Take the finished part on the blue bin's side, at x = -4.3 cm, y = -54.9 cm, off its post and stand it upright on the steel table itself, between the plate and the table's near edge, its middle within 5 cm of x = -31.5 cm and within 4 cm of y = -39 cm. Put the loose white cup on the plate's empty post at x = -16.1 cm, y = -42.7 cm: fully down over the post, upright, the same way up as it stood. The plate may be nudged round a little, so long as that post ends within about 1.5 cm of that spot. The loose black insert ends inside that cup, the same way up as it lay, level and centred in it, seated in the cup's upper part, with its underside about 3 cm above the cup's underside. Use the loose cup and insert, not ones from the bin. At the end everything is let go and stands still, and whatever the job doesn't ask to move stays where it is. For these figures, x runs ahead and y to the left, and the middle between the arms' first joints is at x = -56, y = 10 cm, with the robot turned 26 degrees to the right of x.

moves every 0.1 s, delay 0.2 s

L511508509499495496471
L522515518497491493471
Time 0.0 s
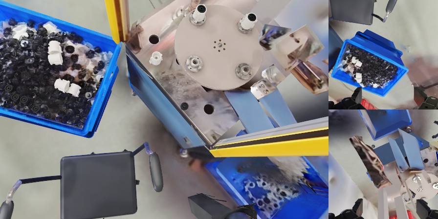C577 R662575270486588546403497475088 L390608234492586550402503478088

L539528533495484487471
L552537545494479483490
L563545553493474479484
L569549558492472477500
L573552561492470476500
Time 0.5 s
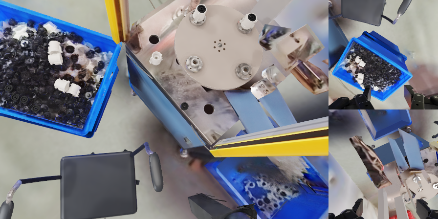C577 R662575270486588546403497475088 L398613240495589546406511467060

L575553562491469476500
L576554563491469476500
L576554563491469475500
L576553563491469475500
L576552563491469475500
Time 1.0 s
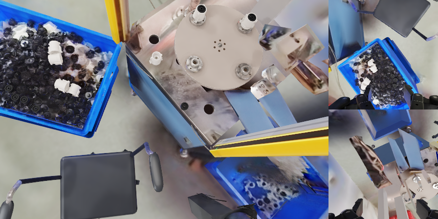C577 R662575270486588546403497475088 L422630260505593537429529436059

L577552563491469475500
L577552564491469475500
L577552564492469475500
L576552564492469475500
L576552564492469475500
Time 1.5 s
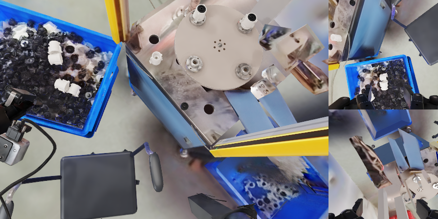C577 R662575270486588546403497475088 L445646279518593532462537415059

L576552564491469475500
L576553564491469475500
L576553564491469475500
L576553564491469475500
L576553564491469475500
